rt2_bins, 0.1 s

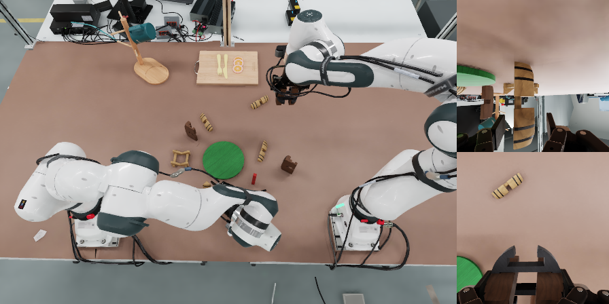R 402 -242 267, 0 0 -100, 4 -100 0, 83. L 72 73 78, 64 71 -30, -74 67 0, 54. Camera -281 -27 1123, 44 2 -90, 2 -100 -1

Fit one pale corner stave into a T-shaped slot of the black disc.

0 128 128 128 128 128 128 130 128 129 128 128 128 128 213
